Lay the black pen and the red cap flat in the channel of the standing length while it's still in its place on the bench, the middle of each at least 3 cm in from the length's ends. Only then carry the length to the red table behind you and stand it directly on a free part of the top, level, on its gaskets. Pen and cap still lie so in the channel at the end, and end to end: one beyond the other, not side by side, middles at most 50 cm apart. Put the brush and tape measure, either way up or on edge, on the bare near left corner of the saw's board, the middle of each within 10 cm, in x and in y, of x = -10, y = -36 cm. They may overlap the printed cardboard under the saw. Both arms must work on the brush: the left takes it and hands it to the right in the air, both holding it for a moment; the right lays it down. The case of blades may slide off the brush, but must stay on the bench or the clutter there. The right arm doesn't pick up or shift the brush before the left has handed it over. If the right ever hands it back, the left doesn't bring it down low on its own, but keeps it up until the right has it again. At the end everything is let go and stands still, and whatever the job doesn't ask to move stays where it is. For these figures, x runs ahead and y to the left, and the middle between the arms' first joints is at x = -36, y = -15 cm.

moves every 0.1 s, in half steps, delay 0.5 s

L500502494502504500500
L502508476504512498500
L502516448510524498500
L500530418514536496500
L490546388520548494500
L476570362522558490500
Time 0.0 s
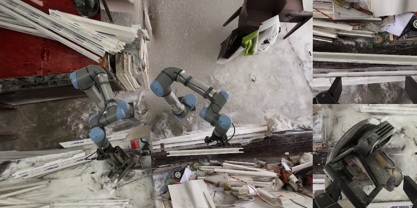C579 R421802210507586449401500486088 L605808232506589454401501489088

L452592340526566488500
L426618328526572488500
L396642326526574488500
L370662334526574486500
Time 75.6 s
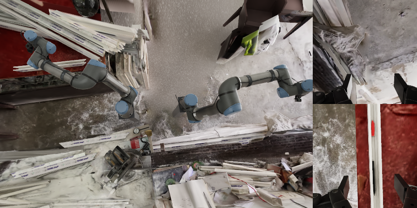C579 R264835414479598498488500599067 L775813327547588501513491599062

done
